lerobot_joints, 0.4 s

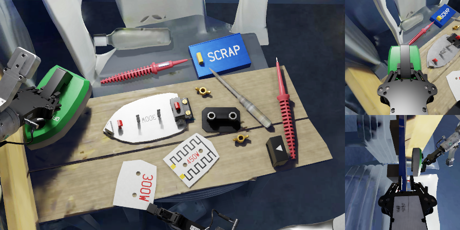R joints 32 32 -113 -91 -36 33 -47, 276 73 61, 62 78 0, 0 0 100, 19. L joints -69 65 81 -93 -69 35 -17, 535 233 196, 54 -46 -71, -65 -76 0, 22. Camera 124 68 1119, 32 -7 -95, -22 -97 0
{"right_j1.pos": 32.5, "right_j2.pos": 32.1, "right_j3.pos": -112.9, "right_j4.pos": -91.2, "right_j5.pos": -36.2, "right_j6.pos": 33.2, "right_j7.pos": -47.1, "right_grip.pos": 28, "left_j1.pos": -69.3, "left_j2.pos": 64.6, "left_j3.pos": 80.8, "left_j4.pos": -93.5, "left_j5.pos": -69.4, "left_j6.pos": 35.1, "left_j7.pos": -16.8, "left_grip.pos": 31}

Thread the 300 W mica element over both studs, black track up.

{"right_j1.pos": 32.9, "right_j2.pos": 30.8, "right_j3.pos": -112.4, "right_j4.pos": -90.4, "right_j5.pos": -35.9, "right_j6.pos": 32.9, "right_j7.pos": -46.4, "right_grip.pos": 29, "left_j1.pos": -69.3, "left_j2.pos": 64.6, "left_j3.pos": 80.8, "left_j4.pos": -93.5, "left_j5.pos": -69.4, "left_j6.pos": 35.1, "left_j7.pos": -16.8, "left_grip.pos": 0}
